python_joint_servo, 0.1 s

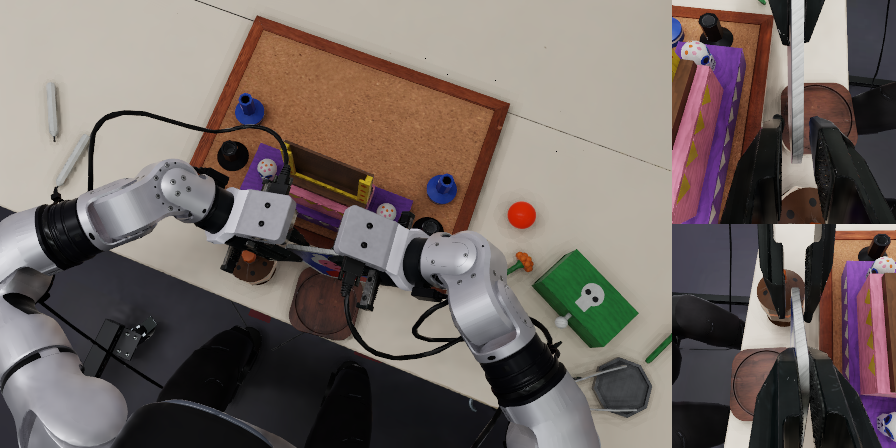R joints -73 -54 49 -9 49 42 59, 260 -3 155, -12 75 -65, 99 10 -6, 5. L joints -54 65 -40 -20 -51 42 -49, 253 47 128, 3 -76 -64, -99 -10 7, 15. Camera 147 -46 849, 21 8 -97, 37 -93 0
right.servo_j([-1.282, -0.938, 0.854, -0.149, 0.851, 0.733, 1.024])
right.gripper.move(0.005)
left.servo_j([-0.945, 1.135, -0.699, -0.341, -0.890, 0.725, -0.858])
left.gripper.move(0.015)

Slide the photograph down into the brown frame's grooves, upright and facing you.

right.gripper.move(0.000)
left.gripper.move(0.057)
